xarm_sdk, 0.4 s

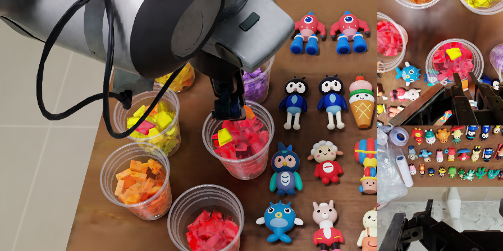R 346 -365 401, 48 -2 -88, 0 100 -2, 88. L 413 118 131, 1 0 -100, 99 13 1, 16. Camera 9 -16 754, 50 25 -83, 14 -97 -21
right.set_servo_cartesian([345.7, -365.2, 400.8, -178.8, 28.8, -179.4])
right.set_gripper_position(848)
left.set_servo_cartesian([413.5, 118.1, 131.4, 179.7, 0.1, 97.6])
left.set_gripper_position(154)

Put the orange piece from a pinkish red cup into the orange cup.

right.set_gripper_position(849)
left.set_servo_cartesian([395.2, 150.0, 130.8, 179.9, 0.2, 113.2])
left.set_gripper_position(2)
